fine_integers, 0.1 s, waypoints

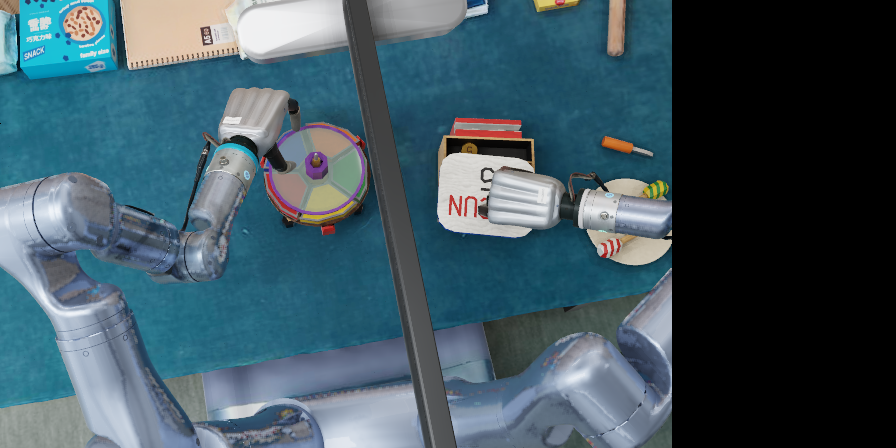R 320 -280 87, 17 -3 -99, 19 98 0, 13, tips -8 105 112, -23 115 143, -29 85 92, -45 83 82, -60 78 70. L 417 44 221, -12 -47 -87, 96 -27 2, 50, tips -1 88 123, 15 128 146, 19 66 66, 34 65 59, 50 71 53. Camera -5 43 1221, 28 -4 -96, -15 -99 0
32009,-27963,8655,2800,29566,-172,1323,-827,10461,11187,-2279,11460,14281,-2949,8483,9203,-4504,8281,8205,-6003,7790,7031,41703,4362,22061,22091,16669,-5559,4952,-120,8788,12327,1514,12824,14575,1873,6554,6633,3384,6547,5911,4987,7119,5318

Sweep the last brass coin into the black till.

34089,-28504,8504,2750,29542,-208,1185,-831,10455,11203,-2280,11493,14294,-2951,8483,9208,-4504,8281,8204,-6003,7790,7031,41664,4328,22035,22109,16667,-5565,5531,-134,8871,12222,1528,12686,14555,1873,6554,6633,3385,6547,5913,4987,7119,5318
